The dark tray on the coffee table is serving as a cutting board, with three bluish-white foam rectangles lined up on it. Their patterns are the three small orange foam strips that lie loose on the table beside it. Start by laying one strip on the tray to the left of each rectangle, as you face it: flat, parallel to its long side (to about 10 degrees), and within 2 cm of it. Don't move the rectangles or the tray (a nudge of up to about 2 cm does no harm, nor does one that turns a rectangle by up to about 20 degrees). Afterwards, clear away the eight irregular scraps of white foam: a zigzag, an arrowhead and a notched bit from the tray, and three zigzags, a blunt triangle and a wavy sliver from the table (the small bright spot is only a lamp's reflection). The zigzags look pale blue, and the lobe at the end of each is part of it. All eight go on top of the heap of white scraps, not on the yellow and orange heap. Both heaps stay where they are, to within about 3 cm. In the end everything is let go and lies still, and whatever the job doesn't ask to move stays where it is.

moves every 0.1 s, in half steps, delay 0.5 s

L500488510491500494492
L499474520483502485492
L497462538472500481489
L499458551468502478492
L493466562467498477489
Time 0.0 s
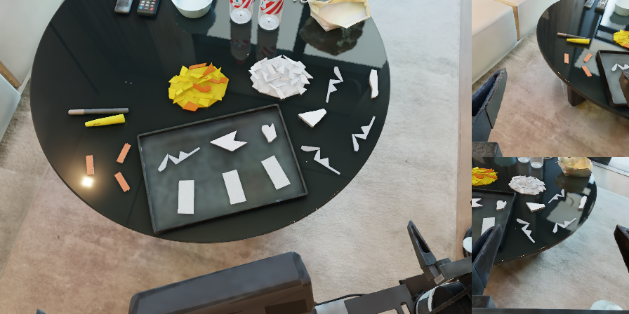C569 R581641280473522594595491530100 L421638240476521595597498525100

L493472568468498480492
L498484549478498488500
L514492553480508489492
L505500561475502485492
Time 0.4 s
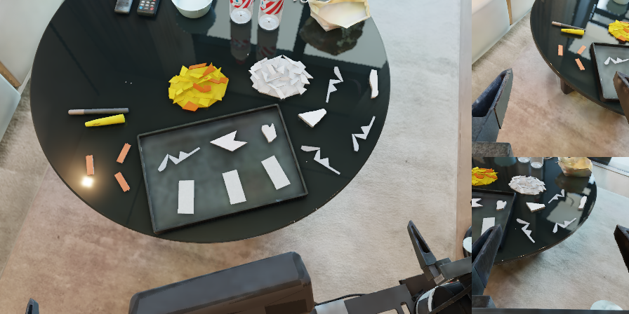C569 R581641280473522594595491530100 L422632247481539590596490525086

L496500559476496488500
L499506560478498488492
L502512565478498488492
L501516568476496490500
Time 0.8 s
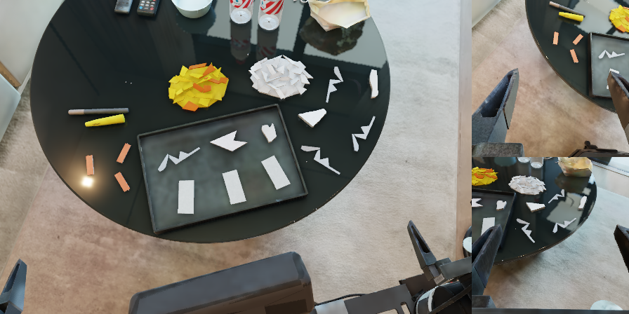C569 R581641280473522594595491530100 L421629256485555582595484528077

L504526567476496490492
L508530568478498490493
L509534564475498492500
L510538560477498492492
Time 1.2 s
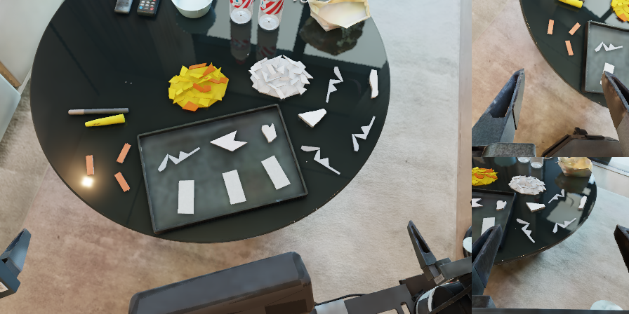C569 R581641280473522594595491530100 L421630270490569571593480532064

L512542561479498493492
L513546557479498493500
L514550553479498493492
L514554549479498495492
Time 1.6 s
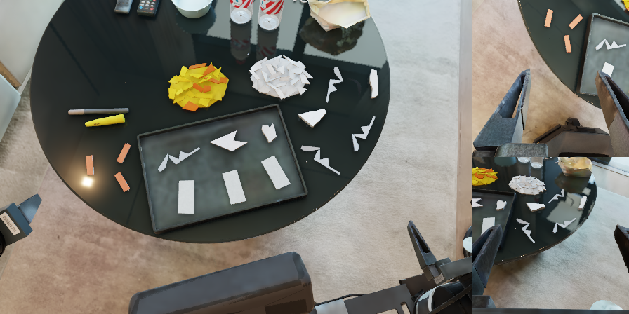C569 R581641280473522594595491530100 L421636281493580560590480538057

L515554547481498495500
L516558543481498495492
L517560539480496497493
L517560537480496497500
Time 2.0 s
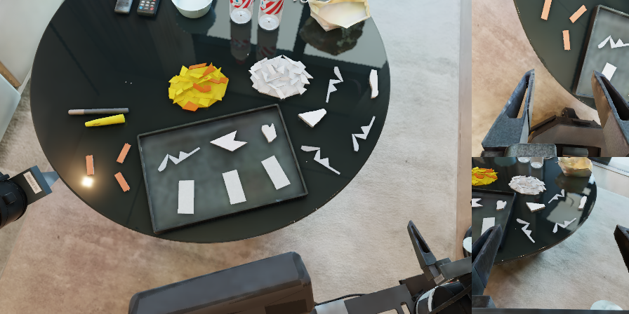C569 R581641280473522594595491530100 L423644292496588548588481543048

L518564533482498498500
L517566531482498498500
L518566525482498498500
L519568523482498498500
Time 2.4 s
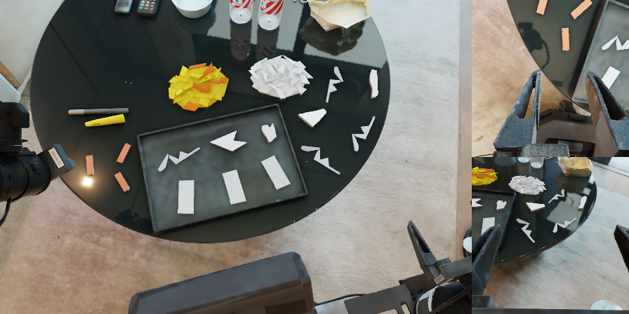C569 R581641280473522594595491530100 L426657301499594533586484548036

L520568519482498499500
L520568517484498500500
L516540510490498500500
L513534505492498500500
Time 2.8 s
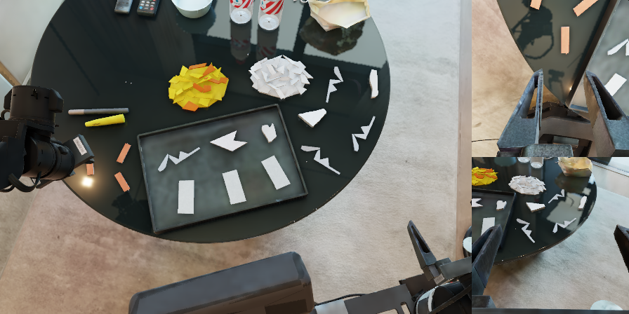C569 R581641280473522594595491530100 L428668307500597522585489551036

L511532507494498500500
L513538507492500500500
L512536503490500500500
L510522502
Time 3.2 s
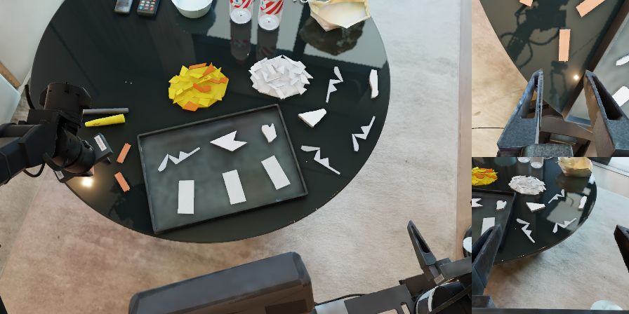C569 R581641280473522594595491530100 L431682310500599511584494554036

L508516502498500501500
L508514502498500501500
L508514502496500499500
L508514502
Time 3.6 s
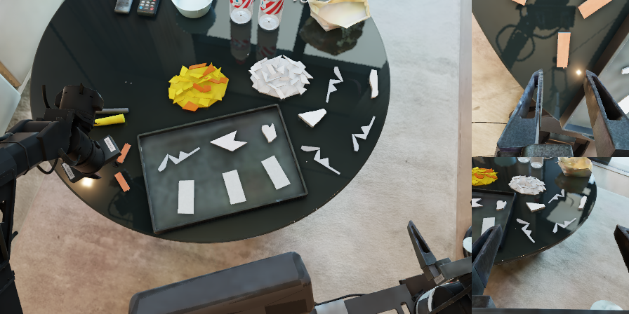C569 R581641280473522594595491530100 L432689311500600505583497555036

L506514501496500501500
L506512501
L506508501
L504502501
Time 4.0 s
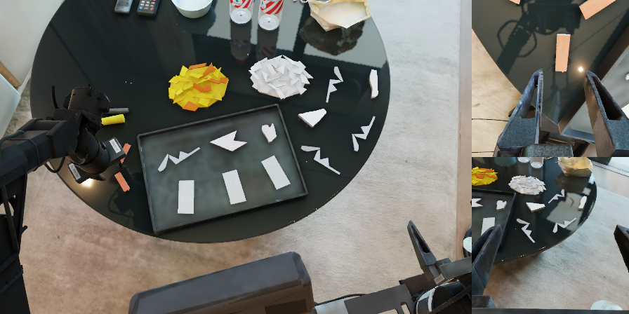C569 R581641280473522594595491530100 L433692311500600502583498556036

L504500501
L504498499
L504498499
hold
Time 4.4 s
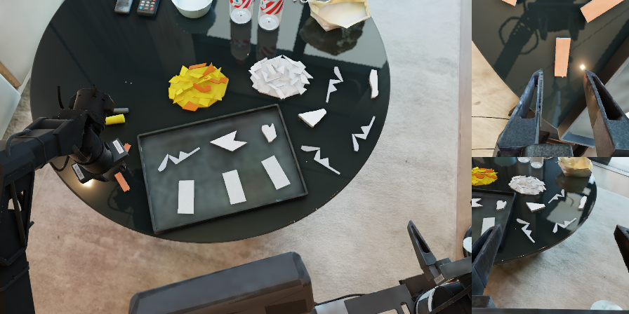C569 R581641280473522594595491530100 L434695311500600500583500556036

hold
hold
hold
L503520497
L504534493
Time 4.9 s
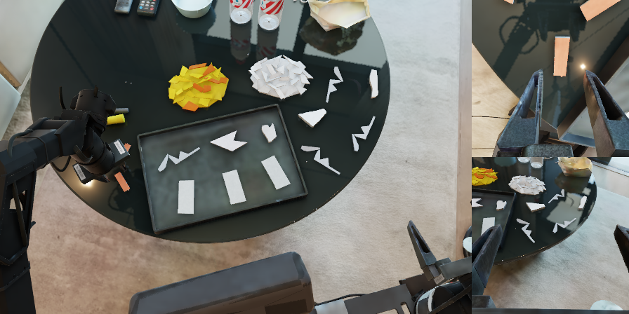C569 R581641280473522594595491530100 L434695311500600500583500556036

L503538486
L501536488
L501528496
L499524498
L499514498
L499514498
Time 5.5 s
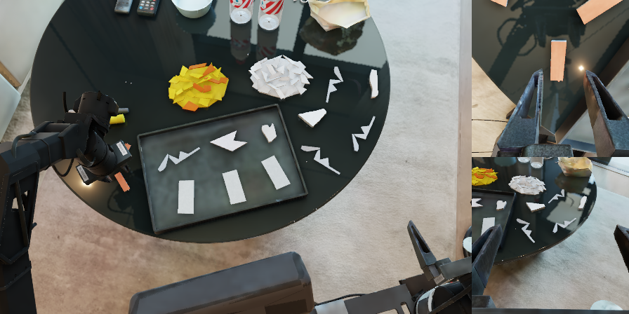C569 R581641280473522594595491530100 L435698311501600501583499556036

L498514500
L499518498
L497514495
L497510497498500500464
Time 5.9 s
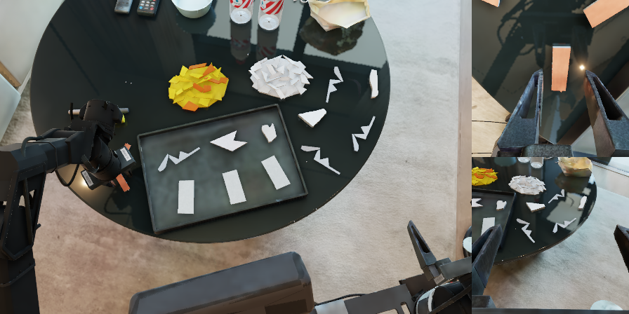C569 R581641280473522594595491530100 L436703310501600500583499556036

L497508497498498500464
L497510497498500501479
L497510497498500501487
L497510495498500501487
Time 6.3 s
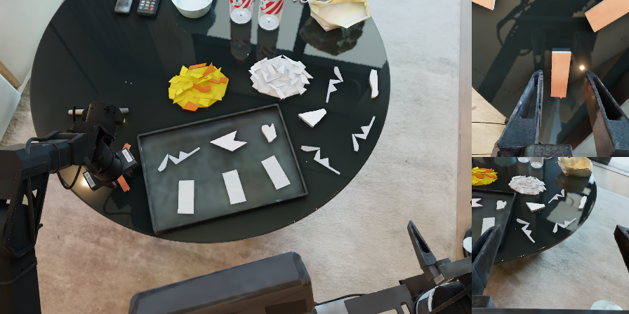C569 R581641280473522594595491530100 L436705310501600500583499556036

L497512495498500501487
L497512495
L495510495
L497510495
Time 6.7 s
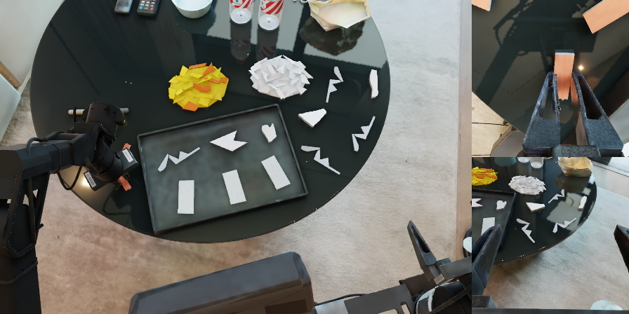C569 R581641280473522594595491530100 L436706311502600501583498556013

L497510495
L497510495
L497510495
L497510495
L497510495
L497510495
L497510495
L497510495
L497510495
L497510495
L497480495
L497450495
L516436496500510500490
L534430504507520498490
L559448496507530498490
L572466485504534499490
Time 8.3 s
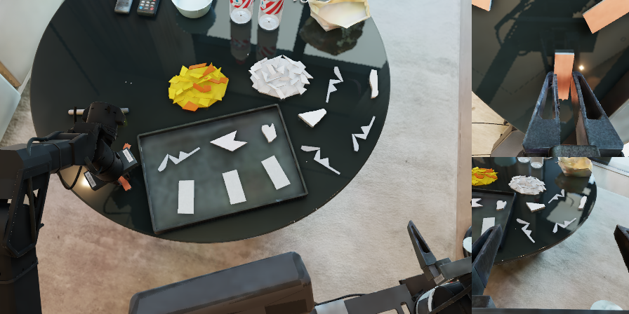C569 R581641280473522594595491530100 L436706311501600500583499556013

L555478487502524499490
L553490485502524499490
L553496485502526499490
L553498485502524499490
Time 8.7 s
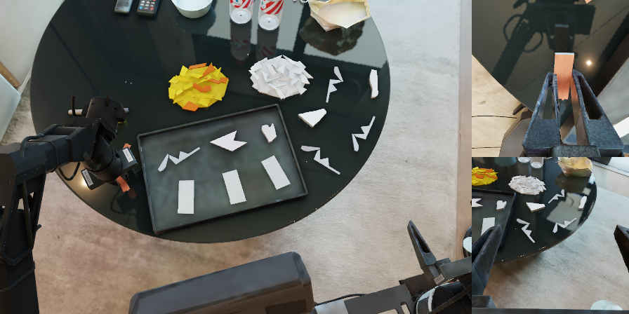C569 R581641280473522594595491530100 L440697308500600499588500547013

L546500489503522497490
L537502493502520499490
L531502493502518499490
L528502495502516499490
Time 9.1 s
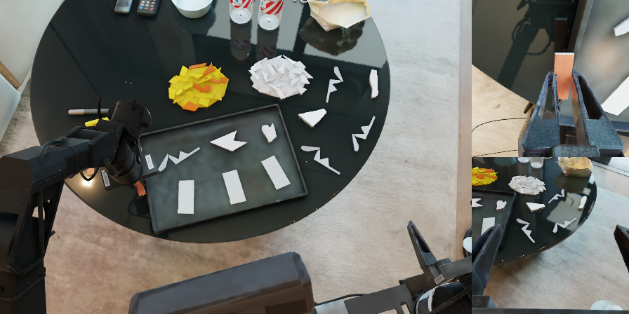C569 R581641280473522594595491530100 L450696305500600498595501533013

L519498497502512499490
L517498498502510499490
L515500500502510499490
L515500500502512499490
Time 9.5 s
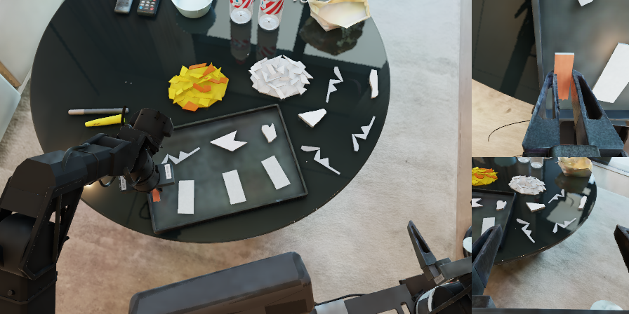C569 R581641280473522594595491530100 L458697303500600499598501518013

L515500498500512498490
L517500498500512498490
L512498501503506497490
L507494504
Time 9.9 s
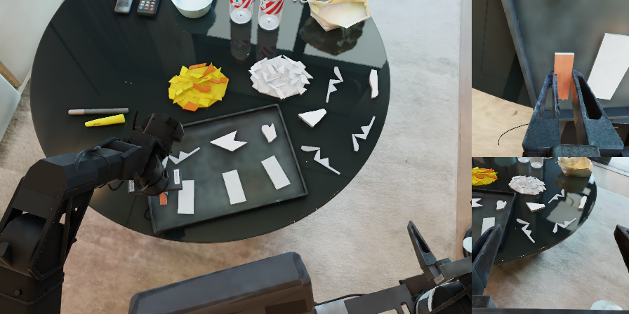C569 R581641280473522594595491530100 L461699302499600499599501511013

L503490503
L503490503
L503490505
L503488505
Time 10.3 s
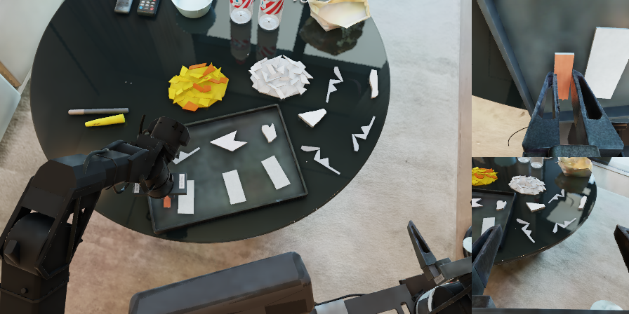C569 R581641280473522594595491530100 L463701301499600498600501504013

L501490504
L501494502
hold
hold
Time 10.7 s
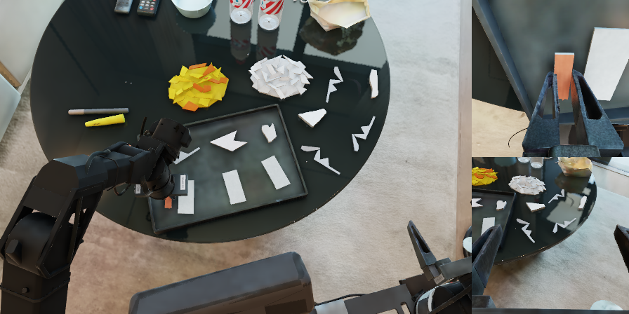C569 R581641280473522594595491530100 L463702301499600498600501503013

hold
L500508500
L500518500
L500516498500500500514
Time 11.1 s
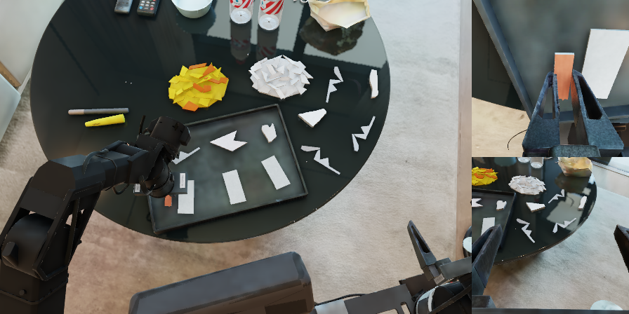C569 R581641280473522594595491530100 L463700301500600500600500503013

L499512496498500501511
L499502498498500501508
L500498502
L500476502
L500458502
L485454519504506499500
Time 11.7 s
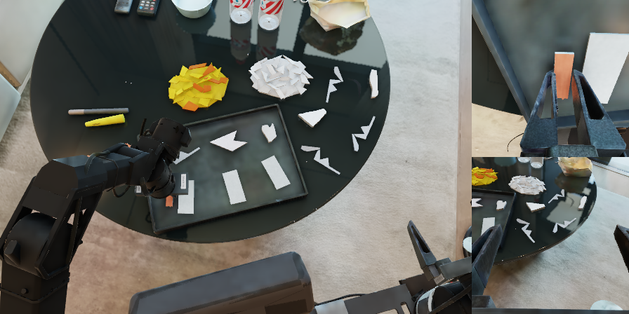C569 R581641280473522594595491530100 L464702301500600500600500503019

L472460536506512500500
L453474548504512499500
L441484553504512499500
L457494539504506499500
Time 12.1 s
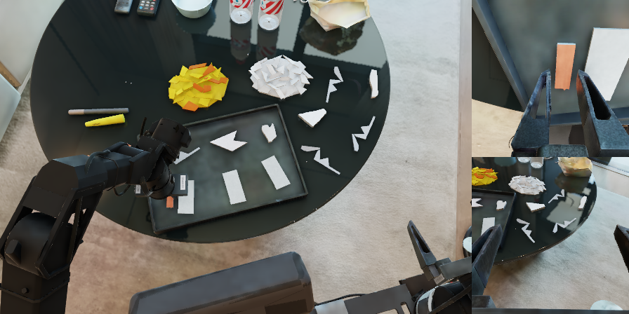C569 R581641280473522594595491530100 L463701300499600498600501503023

L458498537504508501506
L454498544502514500506
L460498537502508499500
L455500540504506499500
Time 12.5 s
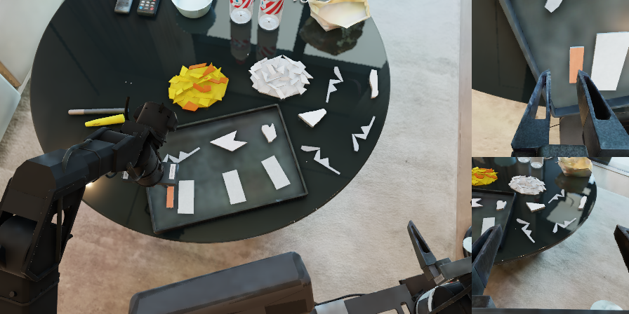C569 R581641280473522594595491530100 L458693307500600501600500492023

L455502540504512499500
L460502537504508499500
L462504530502506500505
L470504528502508500505
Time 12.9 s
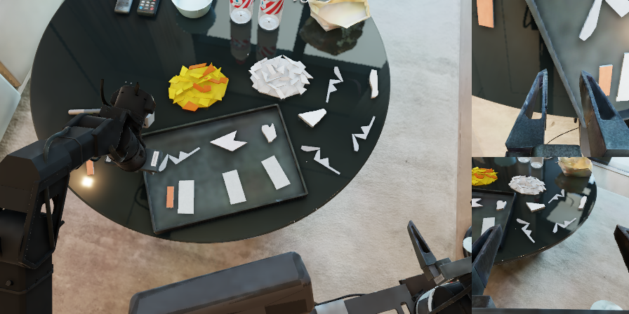C569 R581641280473522594595491530100 L449693314500600503599500484028

L475504525502508499500
L478504521502506499500
L482502514
L487504511502502500500
